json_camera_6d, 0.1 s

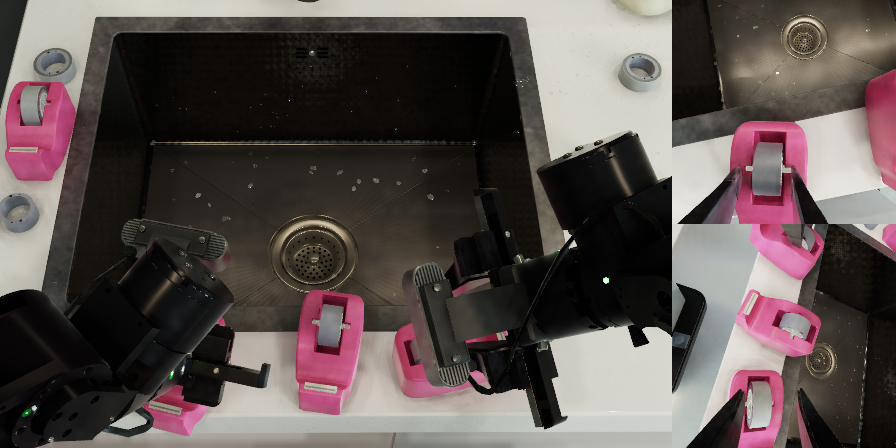R 81 78 631, -64 27 72, -23 -96 15, 39. L -129 101 671, 8 4 100, 98 20 -9, 35. Camera 686, 1 -51 -86
{"right": {"position": [0.081, 0.078, 0.631], "rotation": [-0.734, 0.071, -0.675, -0.231, -0.961, 0.151], "gripper": 0.039}, "left": {"position": [-0.129, 0.101, 0.671], "rotation": [0.198, -0.980, 0.021, 0.977, 0.195, -0.090], "gripper": 0.035}}

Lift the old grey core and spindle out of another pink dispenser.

{"right": {"position": [0.068, 0.063, 0.617], "rotation": [-0.647, 0.248, -0.721, -0.175, -0.969, -0.176], "gripper": 0.050}, "left": {"position": [-0.127, 0.101, 0.671], "rotation": [0.193, -0.981, 0.018, 0.977, 0.190, -0.093], "gripper": 0.034}}
